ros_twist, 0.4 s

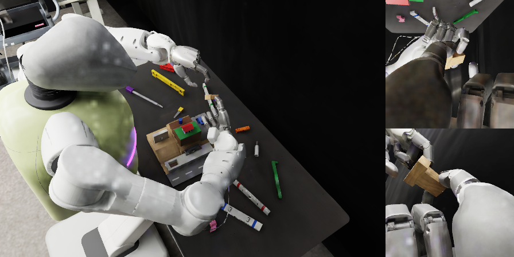R 510 -9 251, 6 74 67, -9 -66 75, 20, tips -39 -79 198, -37 -105 197, -20 -74 103, 1 -77 96, 20 -84 87. L 499 77 263, 26 -60 -76, 75 -38 55, 33, tips -46 72 200, -44 113 200, -20 74 102, 0 76 96, 18 82 86. Camera 68 -598 1023, 30 52 -80, 86 -50 0

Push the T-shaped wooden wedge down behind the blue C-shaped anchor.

right_twist: {linear: {x: 0.000, y: 0.000, z: 0.000}, angular: {x: 0.00, y: 0.00, z: 0.00}}
right_gripper: {position: 0.000}
right_thumb: {thumb_x: 0.000, thumb_y: 0.000, thumb_z: 0.000}
right_index: {index_x: 0.000, index_y: 0.000, index_z: 0.000}
right_middle: {middle_x: 0.000, middle_y: 0.000, middle_z: 0.000}
right_ring: {ring_x: 0.000, ring_y: 0.000, ring_z: 0.000}
right_little: {little_x: 0.000, little_y: 0.000, little_z: 0.000}
left_twist: {linear: {x: -0.049, y: -0.110, z: 0.052}, angular: {x: 0.55, y: -1.22, z: -1.01}}
left_gripper: {position: 0.035}
left_thumb: {thumb_x: 0.000, thumb_y: 0.000, thumb_z: 0.000}
left_index: {index_x: 0.000, index_y: 0.000, index_z: 0.000}
left_middle: {middle_x: 0.000, middle_y: 0.000, middle_z: 0.000}
left_ring: {ring_x: 0.000, ring_y: 0.000, ring_z: 0.000}
left_little: {little_x: 0.000, little_y: 0.000, little_z: 0.000}
